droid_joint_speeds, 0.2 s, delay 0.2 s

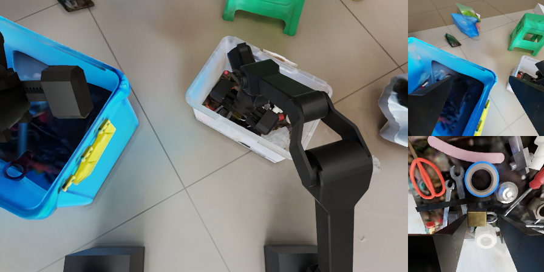R joints 15 140 94 -41 -1 53, 430 -106 50, 5 3 -100, -61 -79 -5, 40. L joints 1 69 74 -44 0 1, 350 235 426, 77 1 -64, 1 -100 0, 86. Camera 155 -2 761, 28 0 -96, -1 -100 0

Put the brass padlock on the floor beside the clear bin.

[0.12, -0.75, -0.09, -0.54, 0.03, -0.27, 1.00, 0.00, 0.00, 0.00, 0.00, 0.00, 0.00, 0.00]
